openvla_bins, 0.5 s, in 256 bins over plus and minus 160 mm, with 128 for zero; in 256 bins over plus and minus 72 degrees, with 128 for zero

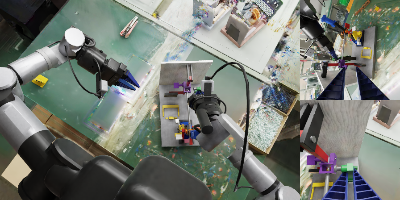R 210 -38 1007, -2 -55 83, 100 -3 1, 12. L -56 -48 926, 77 54 34, -58 37 73, 25. Camera 1130, 0 -28 -96

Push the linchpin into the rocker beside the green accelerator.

128 128 127 128 128 128 60 128 128 128 128 128 128 65
